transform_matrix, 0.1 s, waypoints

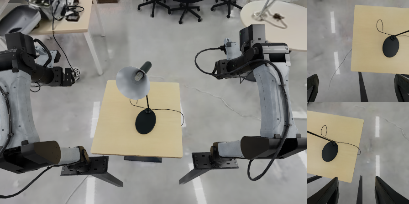R 280 -294 633, 50 12 -86, 13 -99 -6, 50. L 269 351 623, 47 -2 -88, -2 -100 1, 98. Camera -158 1 1141, 52 -3 -85, -4 -100 1
right matrix: 0.856 0.134 0.499 0.280 0.083 -0.989 0.122 -0.294 0.510 -0.063 -0.858 0.633; gripper: 0.050
left matrix: 0.882 -0.019 0.471 0.269 -0.011 -1.000 -0.019 0.351 0.471 0.012 -0.882 0.623; gripper: 0.098

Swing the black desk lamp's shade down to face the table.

right matrix: 0.841 0.137 0.524 0.289 0.069 -0.987 0.146 -0.263 0.537 -0.087 -0.839 0.644; gripper: 0.038
